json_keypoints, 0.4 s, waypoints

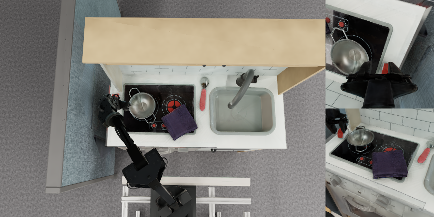R 309 205 119, 10 -13 -99, -30 94 -16, 39. Camera 127 38 1120, 19 1 -98, 4 -100 -1
{"arm": {"points": [296.3, 220.8, 237.3, 317.3, 177.2, 123.5, 299.8, 232.9, 114.3]}}

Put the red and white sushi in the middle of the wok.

{"arm": {"points": [326.7, 203.0, 236.1, 346.6, 197.3, 114.1, 334.7, 255.4, 124.3]}}
